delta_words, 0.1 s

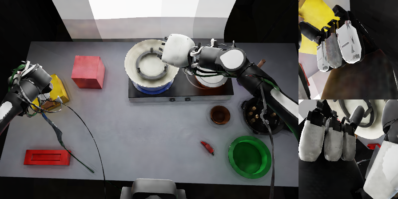R 75 678 384, -21 96 -19, 86 8 -51, 35, tips 44 101 67, 46 41 73, 26 75 5, 39 74 -10, 51 73 -28. L -422 768 295, 21 97 -15, -81 26 52, 0, tips 21 -84 72, 19 -57 73, 18 -73 13, 35 -73 3, 51 -72 -7. Camera 870, -3 93 36, 100 4 0

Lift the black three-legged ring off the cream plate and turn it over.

R tipaway 0 close 3t500500500i500500500 L left 1 up 2 tipaway 0t500500500
